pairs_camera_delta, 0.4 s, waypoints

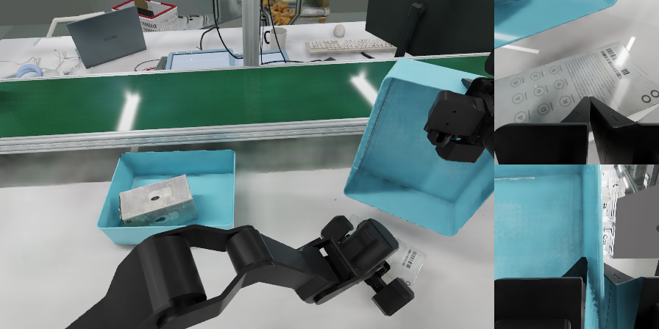R 355 -128 507, 11 -66 74, 5 -74 -67, 2. L 264 189 641, 68 7 73, 51 66 -54, 0. Camera 715, -3 -66 -75

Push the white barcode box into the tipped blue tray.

R: position x=+0 y=+0 z=+0 rotation rx=-0.1 ry=+0.0 rz=+0.0 grip=-2 | L: position x=+0 y=+4 z=+5 rotation rx=-0.2 ry=-0.5 rz=+0.0
